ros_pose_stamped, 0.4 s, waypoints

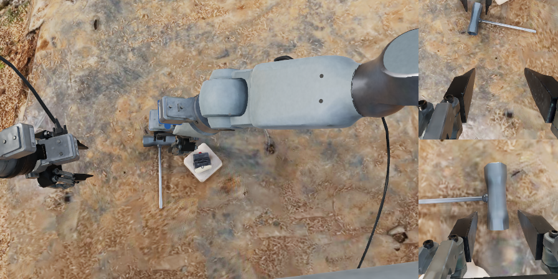R 387 85 21, 4 38 -92, 100 -9 0, 44. L 331 233 162, 5 -49 -87, -99 -10 0, 51. Camera 114 36 1188, 22 -3 -98, -12 -99 0
right_pose: {position: {x: 0.3872, y: 0.0851, z: 0.0212}, orientation: {x: -0.723, y: -0.663, z: -0.145, w: 0.130}}
right_gripper: {position: 0.0438}
left_pose: {position: {x: 0.3315, y: 0.2331, z: 0.1617}, orientation: {x: 0.717, y: -0.649, z: 0.190, w: 0.169}}
left_gripper: {position: 0.0510}

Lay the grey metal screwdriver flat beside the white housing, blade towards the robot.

right_pose: {position: {x: 0.3878, y: 0.0728, z: 0.0458}, orientation: {x: -0.723, y: -0.663, z: -0.145, w: 0.130}}
right_gripper: {position: 0.0456}
left_pose: {position: {x: 0.3316, y: 0.2329, z: 0.1620}, orientation: {x: 0.717, y: -0.649, z: 0.190, w: 0.169}}
left_gripper: {position: 0.0517}
